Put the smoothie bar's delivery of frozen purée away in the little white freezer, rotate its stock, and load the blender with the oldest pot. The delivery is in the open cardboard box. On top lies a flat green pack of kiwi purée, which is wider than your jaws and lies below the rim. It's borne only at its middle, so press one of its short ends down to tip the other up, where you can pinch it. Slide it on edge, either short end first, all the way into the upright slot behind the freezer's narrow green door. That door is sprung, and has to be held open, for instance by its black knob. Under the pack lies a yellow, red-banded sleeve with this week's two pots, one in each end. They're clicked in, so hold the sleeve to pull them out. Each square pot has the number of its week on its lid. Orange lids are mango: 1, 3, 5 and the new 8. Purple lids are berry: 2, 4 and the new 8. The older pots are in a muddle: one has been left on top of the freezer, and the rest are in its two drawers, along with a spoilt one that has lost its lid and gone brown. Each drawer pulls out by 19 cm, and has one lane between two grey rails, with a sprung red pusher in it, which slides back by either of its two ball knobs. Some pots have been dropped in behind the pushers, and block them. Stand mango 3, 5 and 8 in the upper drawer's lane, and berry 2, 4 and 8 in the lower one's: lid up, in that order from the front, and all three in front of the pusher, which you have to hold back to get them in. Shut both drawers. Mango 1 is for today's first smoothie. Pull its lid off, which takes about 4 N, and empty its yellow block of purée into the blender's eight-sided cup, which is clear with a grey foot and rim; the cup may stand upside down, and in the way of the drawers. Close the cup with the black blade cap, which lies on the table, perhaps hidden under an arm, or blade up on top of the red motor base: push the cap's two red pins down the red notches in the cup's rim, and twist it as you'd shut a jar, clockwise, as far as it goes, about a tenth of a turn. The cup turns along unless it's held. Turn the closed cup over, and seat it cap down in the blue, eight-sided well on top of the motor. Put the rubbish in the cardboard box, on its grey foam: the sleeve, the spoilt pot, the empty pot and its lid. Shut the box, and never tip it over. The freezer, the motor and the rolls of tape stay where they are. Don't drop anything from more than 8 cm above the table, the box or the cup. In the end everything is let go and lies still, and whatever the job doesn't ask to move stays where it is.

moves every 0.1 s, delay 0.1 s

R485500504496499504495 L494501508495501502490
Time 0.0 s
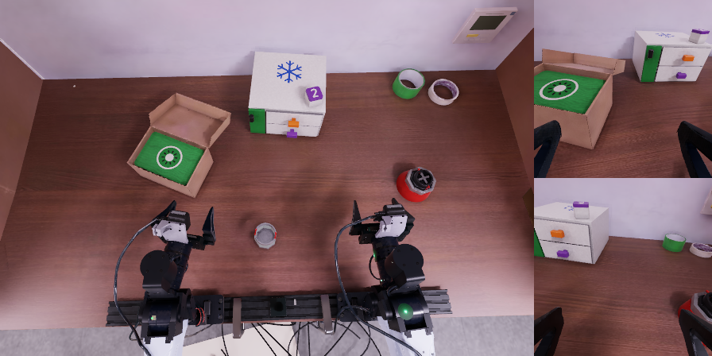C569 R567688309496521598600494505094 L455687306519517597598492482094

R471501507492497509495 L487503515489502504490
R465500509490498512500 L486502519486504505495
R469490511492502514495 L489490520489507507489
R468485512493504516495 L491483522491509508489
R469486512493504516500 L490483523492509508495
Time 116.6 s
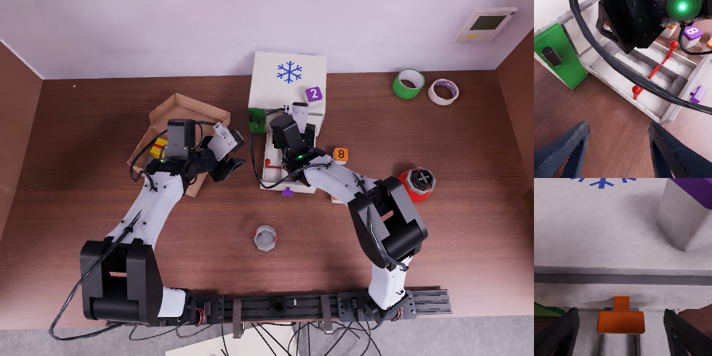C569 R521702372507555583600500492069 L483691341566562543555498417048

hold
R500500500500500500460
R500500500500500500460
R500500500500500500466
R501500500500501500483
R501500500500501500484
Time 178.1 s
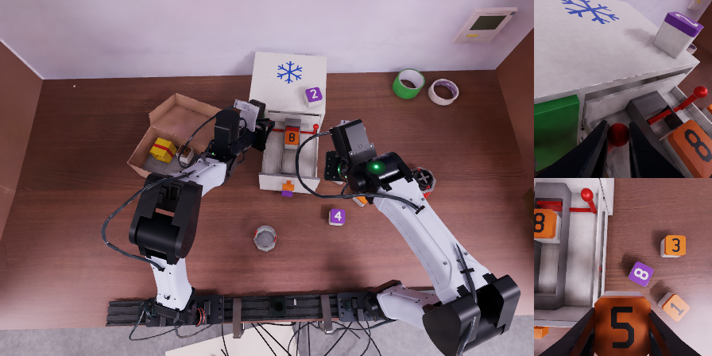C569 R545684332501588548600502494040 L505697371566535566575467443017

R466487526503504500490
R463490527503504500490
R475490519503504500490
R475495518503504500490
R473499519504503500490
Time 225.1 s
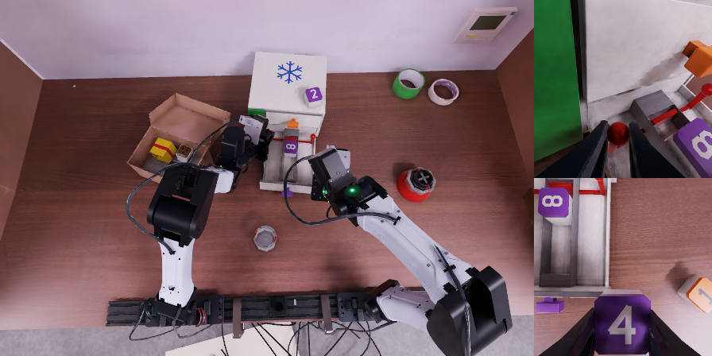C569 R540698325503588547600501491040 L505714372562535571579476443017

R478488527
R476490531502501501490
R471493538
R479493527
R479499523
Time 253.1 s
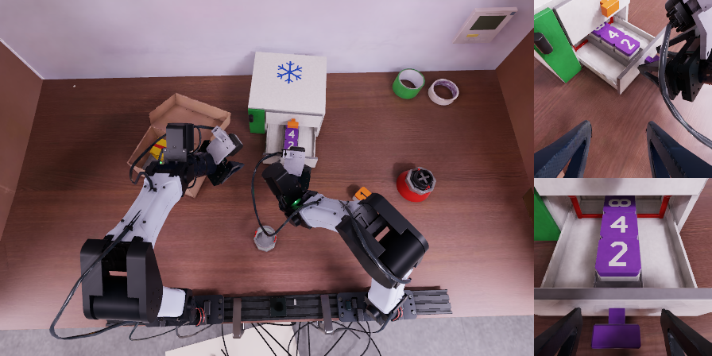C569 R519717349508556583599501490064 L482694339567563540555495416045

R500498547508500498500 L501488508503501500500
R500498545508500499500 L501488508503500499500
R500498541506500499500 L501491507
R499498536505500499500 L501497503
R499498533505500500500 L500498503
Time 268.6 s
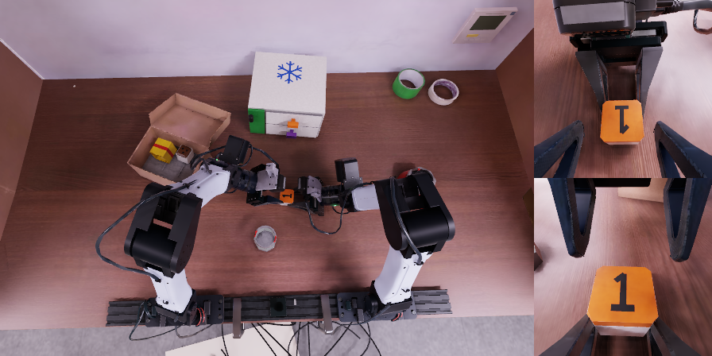C569 R515724321409541506507500600040 L513713321583555492490500401057

R507524494494504491490 L501513495497497503500
R507523494494504491490 L502515494496497503500
R507523494494504491490 L502517493496497503500
R507523494494504491490 L501517493495497503500
R507523494494504491490 L499515492495497503500
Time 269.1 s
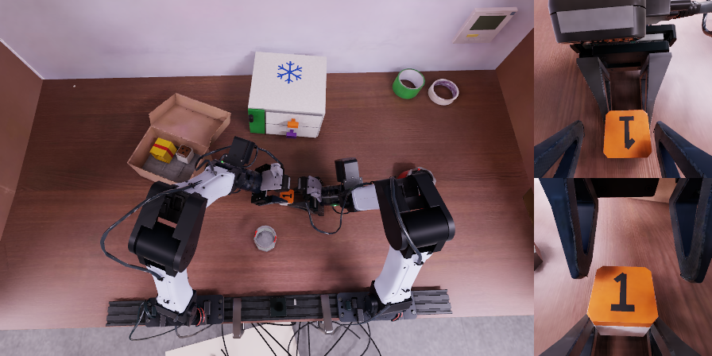C569 R515724321409541506507500600040 L516714321583555493490501400057

R507523494494504491490 L497513493496498503500
R507523494494504491490 L495511494497498503500
R507523494494504491490 L495511494497498503500
R507523494494504491490 L495510494497498503500
R507523494494504491490 L495510494497498503500
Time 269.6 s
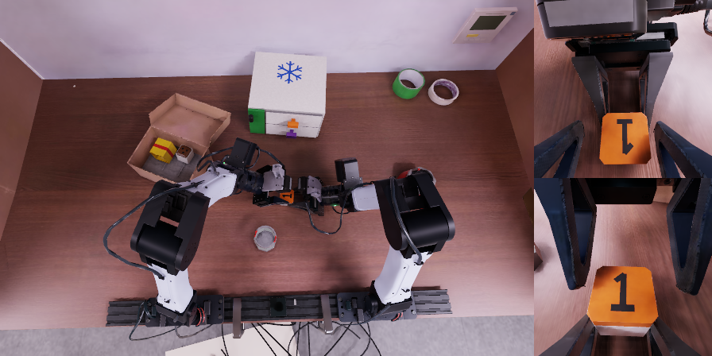C569 R515724321409541506507500600040 L517715321583555492490500400057

R507523494494504491490 L496508496498498503500
R507523494494504491490 L497505498
R507523494494504491490 L498503499
R507523494494504491490
R507523494494504491490
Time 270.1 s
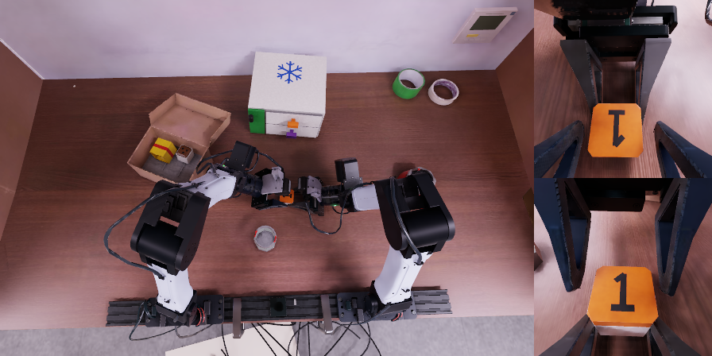C569 R515724321409541506507500600040 L516718319582557492492497400057

R507523494494504491490
R507523494494504491490
R507523494494504491490 L501499500500500499468
R507523494494504491490 L501499500500500499468
R507523494494504491490 L500499500500500500484
R507523495494504491490 L500499499499500499487
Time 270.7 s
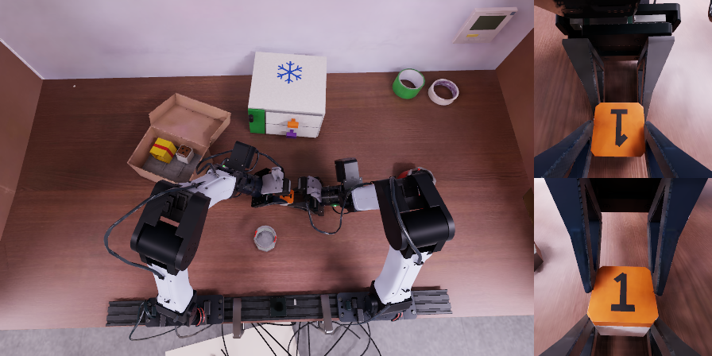C569 R515724320409540506506501600040 L516718320582558493493498400039

R507523495494504491490 L500499499499500499487
R507523495494504491490 L500499499499500499487
R507523495494504491490 L500490502502501497490
R507523495495504491490 L500481505504501495490
R507523495495504491490 L501472507506501492490
R507523494494504491490 L504464508508503489490
R507523495494504491490 L504465507508503489490
R507523495494504491490 L504465507508503489490
R507523495494504491490 L504465507508503490490
R508523495495504491490 L504465507508503490490
R508523495495504491490 L504465507508503490490
R508523495494504491490 L504465507508503490490
R508524495495504491490 L504466507508502490490
R508523495495504491490 L504479505506502494490
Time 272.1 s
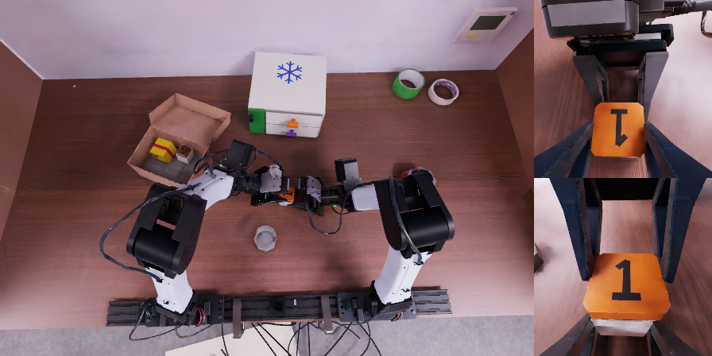C569 R515724320409540506507501600040 L516711321585552494492503400039

R508523495495504491490 L501503502
R508523495495504491490 L499513502498499504490
R508524495495504491490 L498514503498499504490
R508523495495504491490 L498514503498498504490
R508523495495504491490 L498512502498498504490
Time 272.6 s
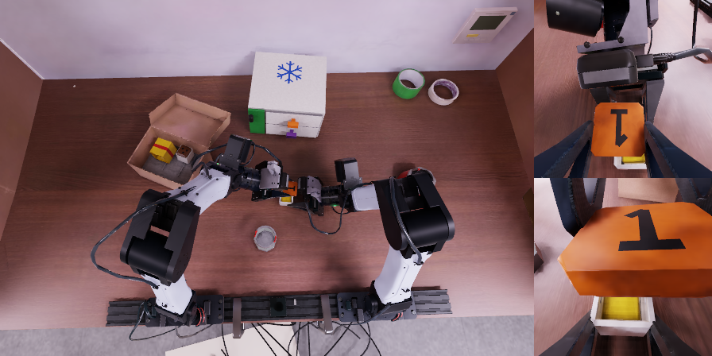C569 R515724320409540506507501600040 L517706321588547494490508401039

R508524495495504491490 L498508502499498503490
R508523495495504491490 L499505501
R508524495495504491490 L500503500
R508523495495504491490
R508523495495504491490
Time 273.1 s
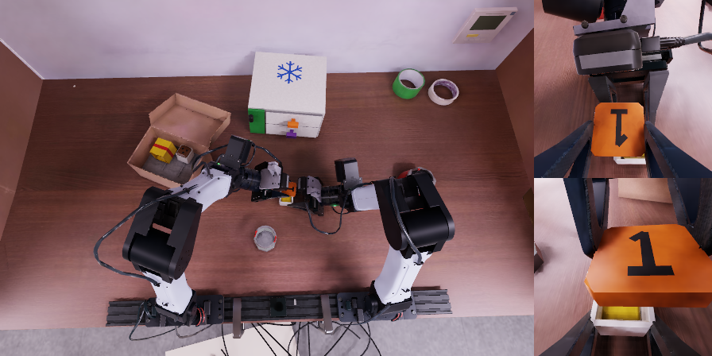C569 R515724320409540506507501600040 L517708322587550495491507401039

R508523495495504491490
R508523495495504491490
R508523495495504491490 L489491497
R508523495495504491490 L478481495499499501490
R508523495495504491490 L470472496
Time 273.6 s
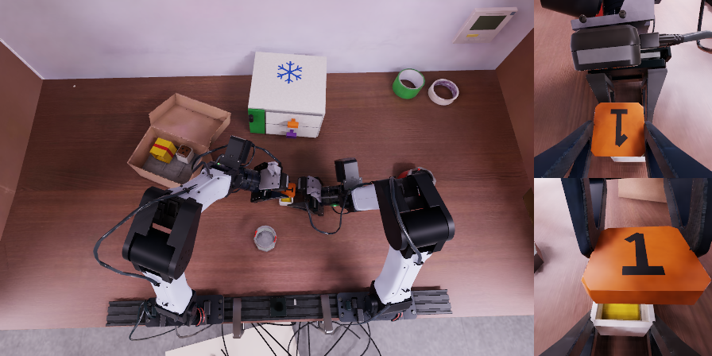C569 R515724320409540506507501600040 L515709321586551494492502400039

R506513497497503494490 L467462505505496501490
R504503500499502497490 L465460511505493503490
R504502500499502498490 L475468511506494503490
R504487498500501498490 L473474512505492506490
R504473495501501498490 L470478511501490509490
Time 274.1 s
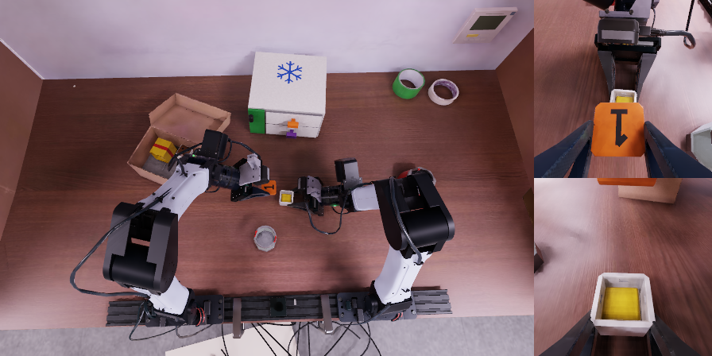C569 R515724320409541505507502600040 L502702321583556498501494400039

R503469497503500499490 L472479511502490508490
R504468488506499500490 L472478513503490508490
R506472474504497500490 L472479511501490508490
R508473465504496500490 L469479511499488509490
R508472464506496500490 L469478512499487509490
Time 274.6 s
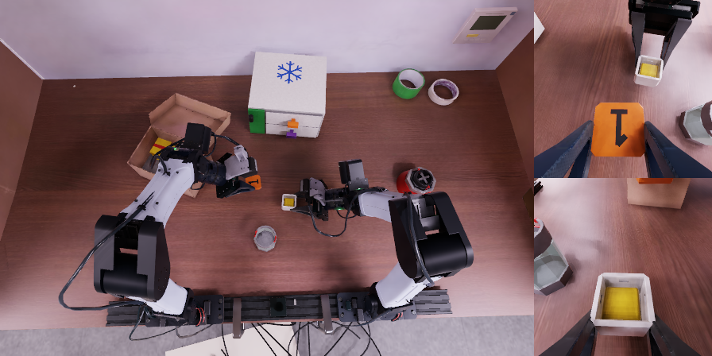C569 R517716313410544503507506600040 L491698324576565504515489402039

R508473464507496500490 L469478511499487509490
R508474463507496500490 L468478511499487510490
R508475463507495500490 L467479510499487510490
R508476462506495500490 L467479511499487510490
R508476463507495500490 L467479510499487510490
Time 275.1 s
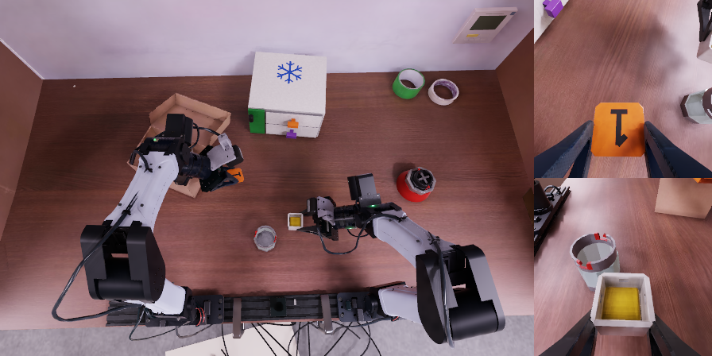C569 R520707297411545499502506600040 L479694328566575510533484407039

R505483476507496501490 L477482508501491508490
R503491489507498501490 L472484508499489509490
R501498496504499501490 L464484508496486511490
R501499496 L469485508498488509490
R501498497 L466491509497487511490
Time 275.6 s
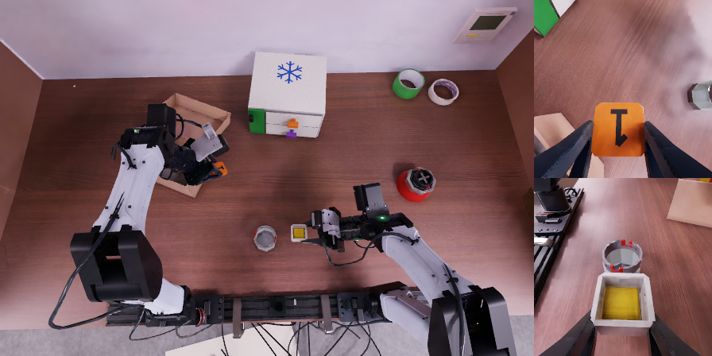C569 R521702290411546499499502600040 L468689331555582515548484414039

R501497497 L462497507493486512490
R501497498 L454499510492482514490
R501498499 L450501512491481515490
L450502510490480516490
L449503510491480516490
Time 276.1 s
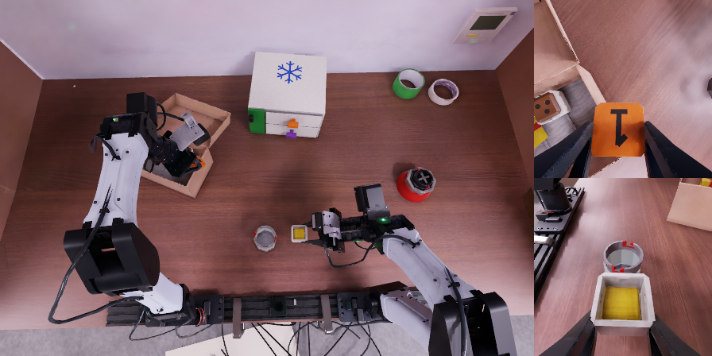C569 R521702289411546499499499600040 L453688335539591516566484426039

L448503509491480516490
L448502508490480516490
L448502508490480517490
L448502508490480517490
L452505506491481516490
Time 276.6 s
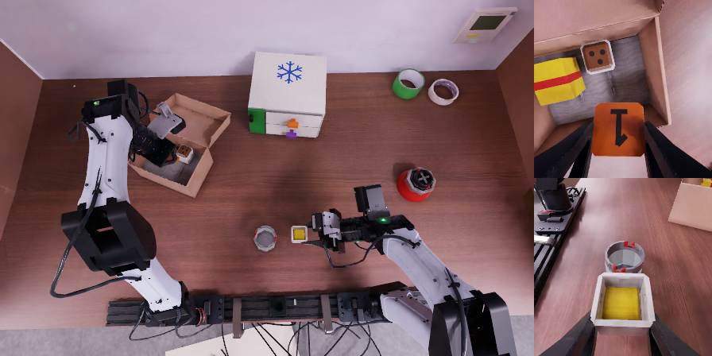C569 R521702289411545499498499600040 L434690340518598510584490447039

L456508505492483515490
L469518501495488511490
L480526498497493507490
L489532495497496504490
L494534490495498502490
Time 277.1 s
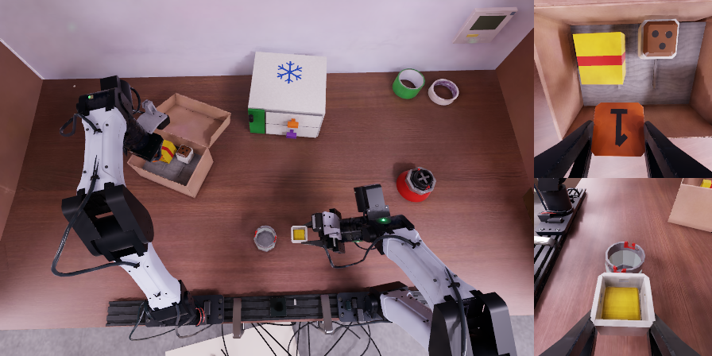C569 R521701289411545499498499600040 L423697343504600506592498461039

L495530491496498502490
L496523491496499501490
L496520491496499501490
L496519493497499501490
L496519494497499501490
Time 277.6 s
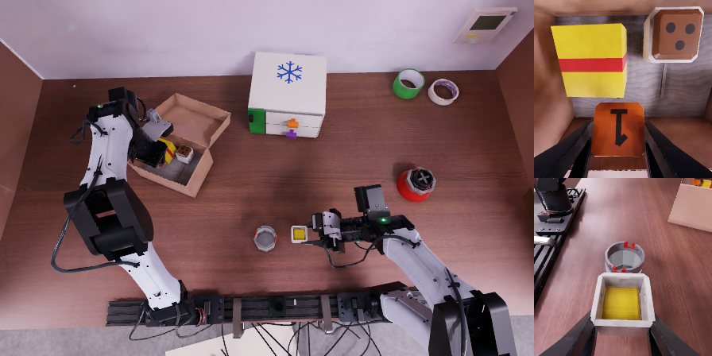C569 R521701289411545499498499600040 L422705343504600506592499462039

L496518493496499501490
L496516493496499501490
L496516493496499501490
L496516493497499501490
L496515493497499501490
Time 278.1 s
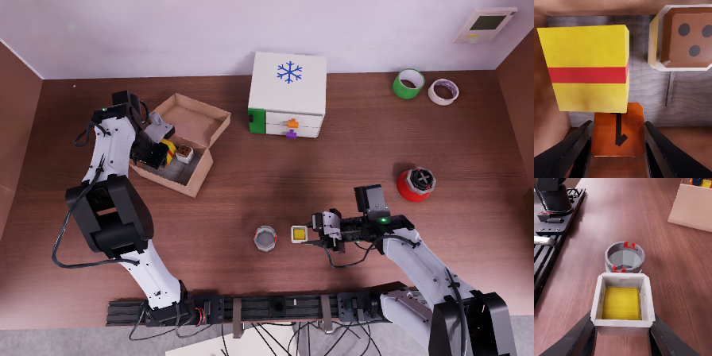C569 R521701289411545499498499600040 L422709344504600505592499462039

L496511492496499501490
L496509492496499501490
L496507492497499501490
L496506492497499501490
L496506492497499501490
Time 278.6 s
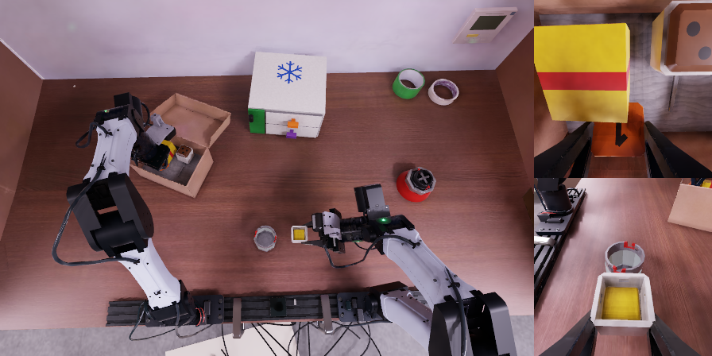C569 R521701289411545499498499600040 L422711344504600505592498462039

L496506492497499501490
L497505493
L498503496
L499501498
hold
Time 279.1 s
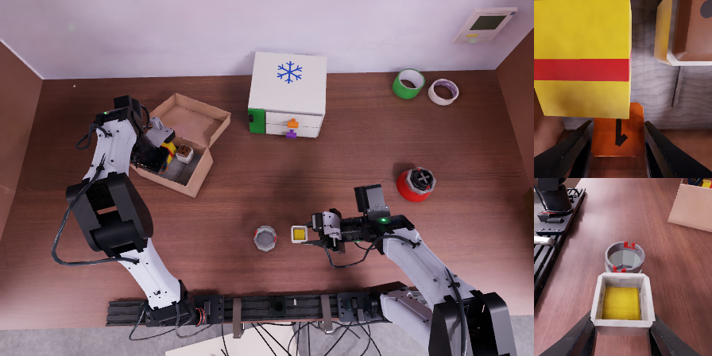C569 R521701289411545499498499600040 L421713342503600502593498463039

hold
hold
L500500500500500500514
L500500500500500500512
L500500500500500500508
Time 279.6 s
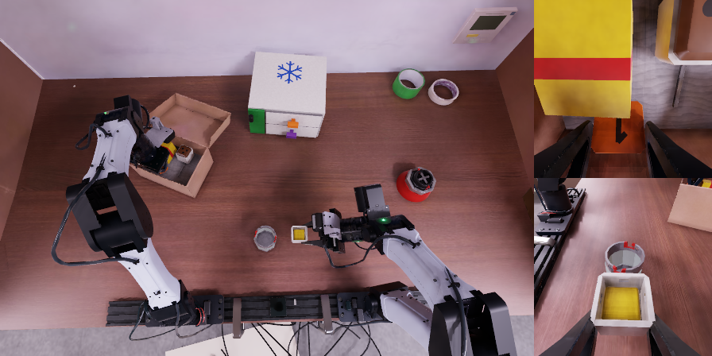C569 R521701289411545499498499600040 L421713342503600502593498463046

hold
hold
hold
R494499496494501501490 L499485502503500501500
R488499493488501502490 L498470504505500502500
R486499491485502502490 L497463507507500502500
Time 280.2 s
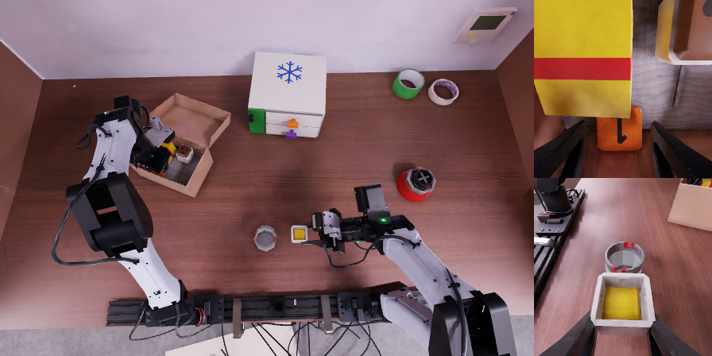C569 R521701289411545499499501600040 L421713341503600502593498463050

R483499489481503503490 L498449511508500502500
R482499488478504503490 L498437513509500503500
R484498488479504503490 L499438514510501503500
R483498486476504503490 L496447511511496503500
R481497485474505503490 L494455507510492503500
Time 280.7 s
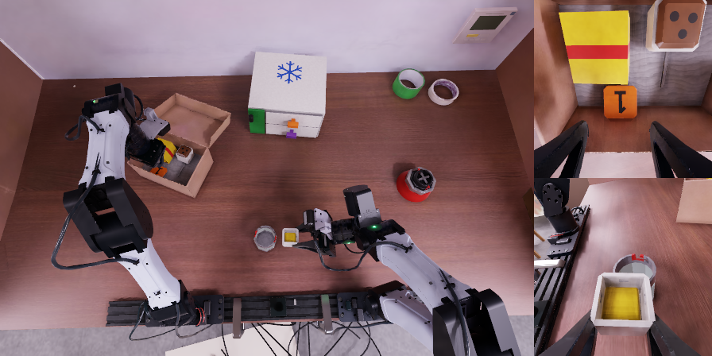C569 R515701286409540494502518598040 L421701342503600501593498463050

R479497484470505504490 L491464502511485504500
R478497483467506503490 L487469501513480505500
R478498482465506502490 L486474497514476505500
R479501482463506501490 L487480493513475505500
R480503483462506500490 L487484492512474504500
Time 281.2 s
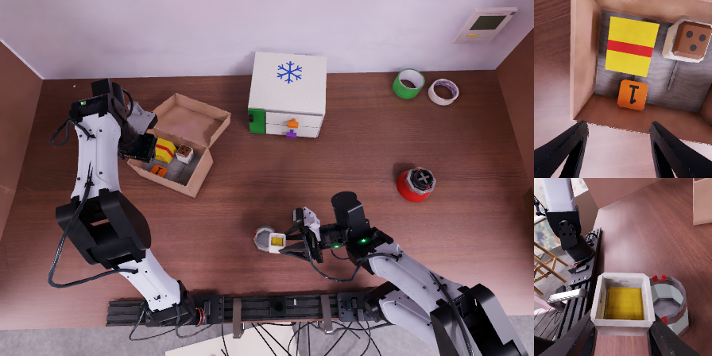C569 R506697282405530489503542591040 L417694342497599511598505483050

R481505484462507499490 L488485491511474504500
R483506487462507498490 L487484492511474504500
R485508491462508496490 L487484492512474505500
R489510495463507494490 L486484492512473505500
R492509498465507493490 L485484491512473505500
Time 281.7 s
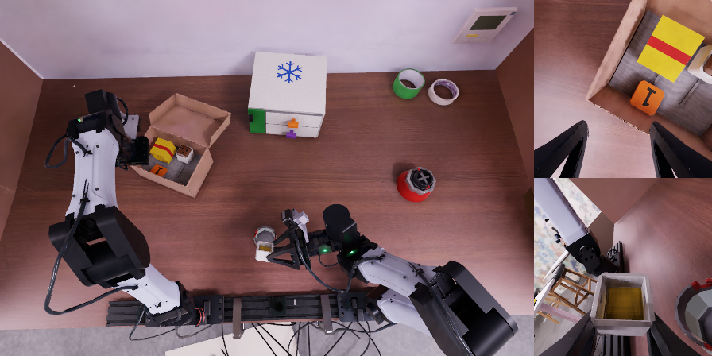C569 R499696276403519483503573569040 L412694339487597520598510515050

R496508502467506493490 L485483492512473505500
R498507504469506493490 L485484491512473505500
R499506505471504494490 L485484491512473505500
R499503506472503495490 L484484491512473505500
R498501508474503496490 L483484491513473505500
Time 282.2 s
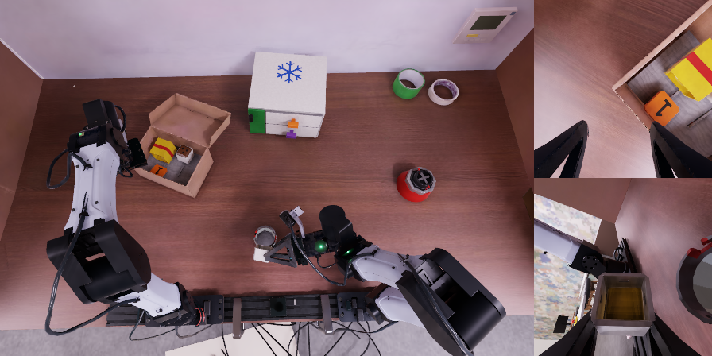C569 R498699276404520481512593534040 L407694336475594524587511547050

R497498509476503497490 L483484491513472506500
R496497510478502497490 L484484490512472506500
R496496511479502497490 L484484490512472506500
R496496511480502497490 L484484491513473506500
R496497510481502497490 L484483491513473506500
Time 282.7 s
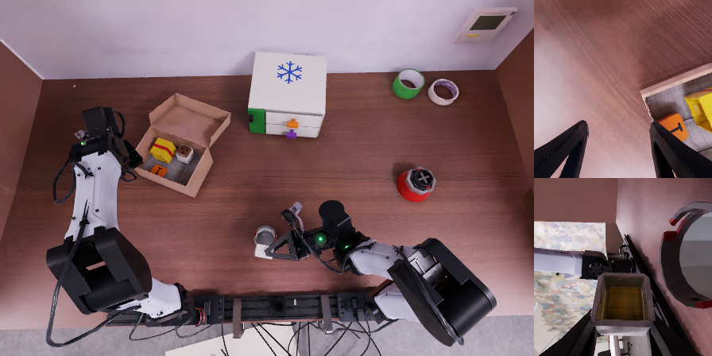C569 R499700277404518478518598504040 L401693333463590524567508574050

R496498510481502496490 L483483490513473506500
R496498511481501496490 L482483490513472507500
R496497511482501497490 L487484492511480506500
R496496511482501497490 L491484495508487505500
R496497510481501496490 L495484497506493504500
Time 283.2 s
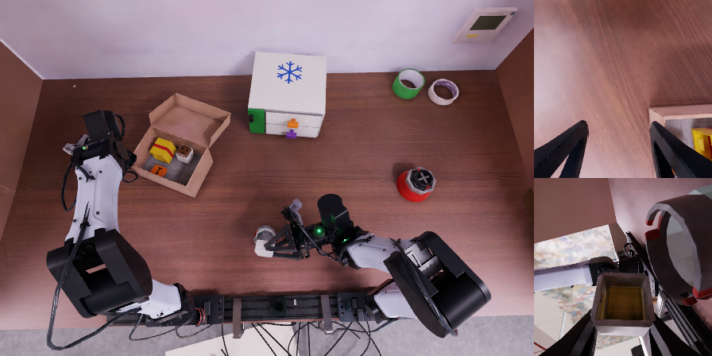C569 R499700279405517475523595479040 L396693330452586520542503591050

R496496511482501496490 L496484499505496504500
R496496511482501496490 L497484499504498504500
R496496511482501496490 L497484499504499503500
R496496511482501496490 L498487500503499503500
R496496510482501496490 L499492500
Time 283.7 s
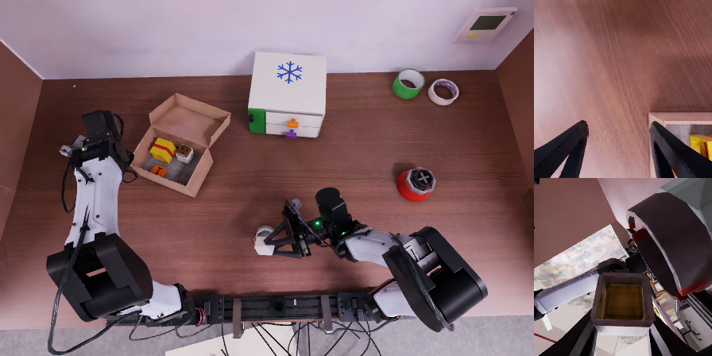C569 R499700281405516472528585456040 L395690329450584520538500593050

R496496510482501496490 L499497501
R496497510482501495490 L500498502
R496497511482501495490 L500499502
R496496511483501495490 L500499502
R496497510488501497490 L500499502
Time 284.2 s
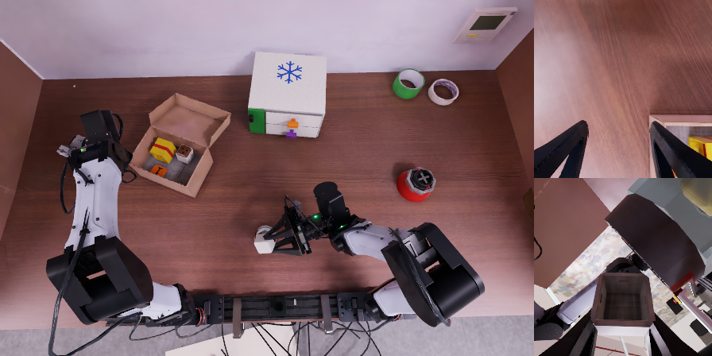C569 R499699282406515469532570436040 L395689329448583520537500593050

R496498508494501499490 L500499502
R497499507 L501499502
R497499506 L500499502
R497500506 L500499502
R497500506
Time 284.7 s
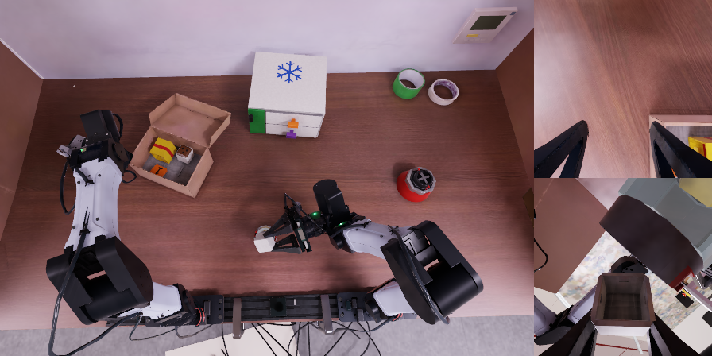C569 R499698283406514468533564431040 L395689329448583520537500593050

R497500506 L500499502
R498499504
R499499503
hold
hold
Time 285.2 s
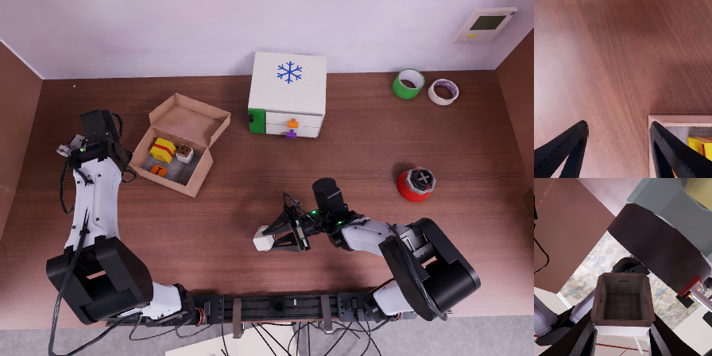C569 R498698284406514468533564431040 L395689329448583521537500593050

hold
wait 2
R498483500502499500490
R497465500504499501490
R489462507516497502490
R481470514525495502490
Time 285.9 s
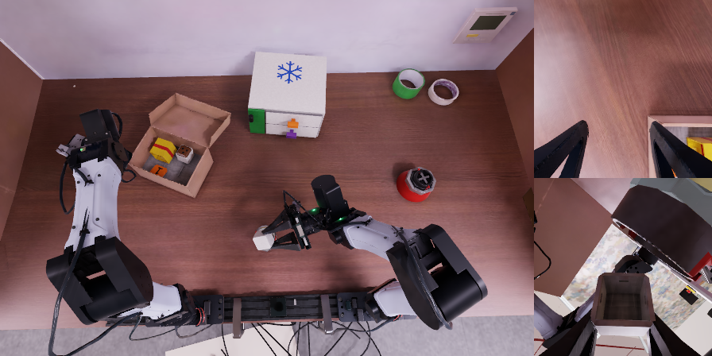C569 R498694285407515467535560428040 L395689329448583521537500593050

R475486518530493500490
R473494518534491499490
R472499519535491499490
R472500519536491499490
R472500519534491498490
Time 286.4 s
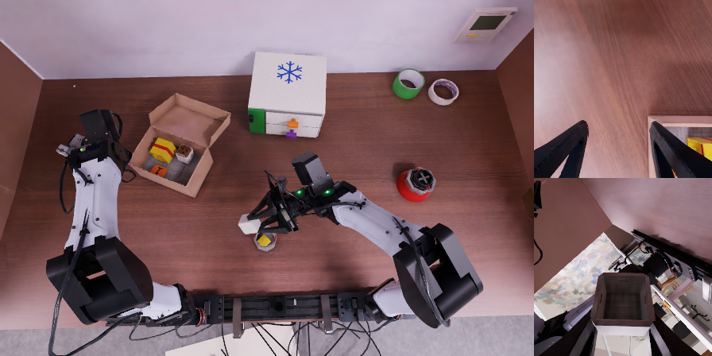C569 R489687293410528466542576451040 L395689329448583521537500593050

R473500519533491497490
R473501519532491496490
R473501519532491496490
R472502519531491496490
R473502519531491495490
